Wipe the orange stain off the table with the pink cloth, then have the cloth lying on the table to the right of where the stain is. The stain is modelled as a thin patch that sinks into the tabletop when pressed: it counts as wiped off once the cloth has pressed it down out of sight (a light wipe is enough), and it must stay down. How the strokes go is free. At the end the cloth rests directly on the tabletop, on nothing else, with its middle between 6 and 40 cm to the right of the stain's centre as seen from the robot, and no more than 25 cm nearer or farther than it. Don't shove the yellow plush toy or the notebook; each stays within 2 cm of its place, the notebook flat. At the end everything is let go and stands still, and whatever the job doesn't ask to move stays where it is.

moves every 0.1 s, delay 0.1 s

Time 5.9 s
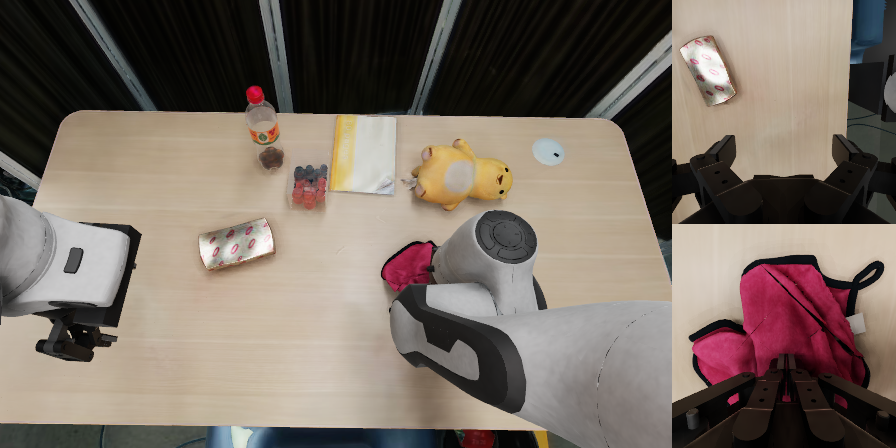C569 R550683288500600505505505400002e554534215 L434621270499600498494498400085e431534153

R460514513495503500499
R460514515495503500499
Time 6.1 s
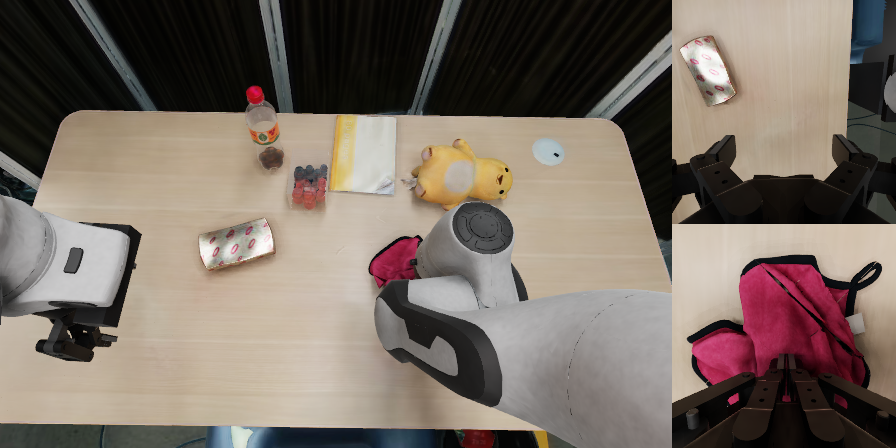C569 R543683291500600505505505400002e552535217 L434621270499600498494498400085e431534153

R470514521495503500499
R481514525495503500499
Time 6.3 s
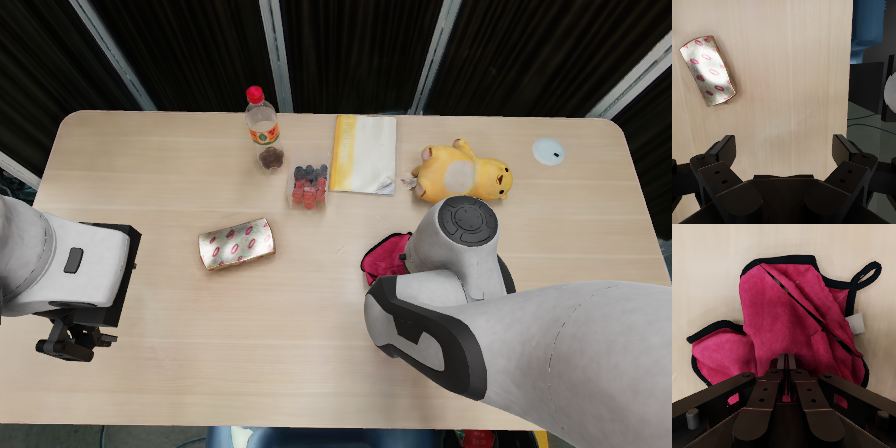C569 R540683293500600504505504400002e551535218 L434621270499600498494498400085e431534153

R505514524495503500499
R524514521496504500499
